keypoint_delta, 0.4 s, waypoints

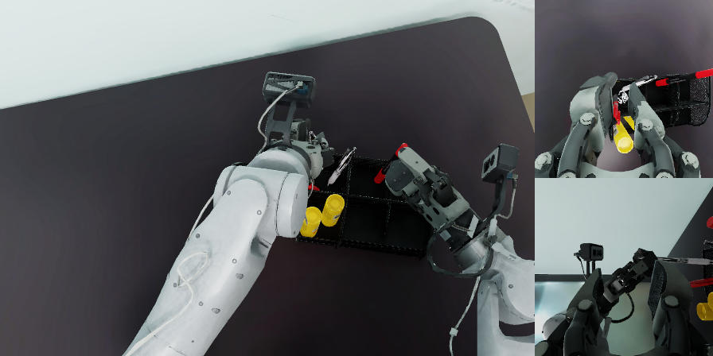R 193 914 296, -61 0 79, 0 100 0, 48. L 70 960 345, 31 74 59, 95 -23 -21, 11. Camera 1164, 0 96 28, 100 0 0

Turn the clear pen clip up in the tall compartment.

R500500500499504499500495500 L512542507480512494500505489
